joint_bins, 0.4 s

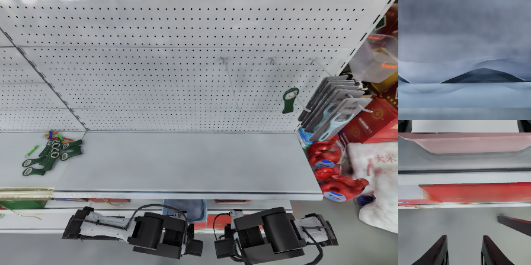R joints 100 139 42 1 29 102, 41 -164 -170, 49 -1 -87, 0 -100 1, 29. L joints -97 163 73 -9 -32 -102, 52 95 -253, 54 6 -84, 5 -100 -4, 87. Camera -90 -6 726, 62 1 -79, 2 -100 0

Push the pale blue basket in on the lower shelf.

128 128 128 128 128 128 79 151 128 122 151 121 155 229
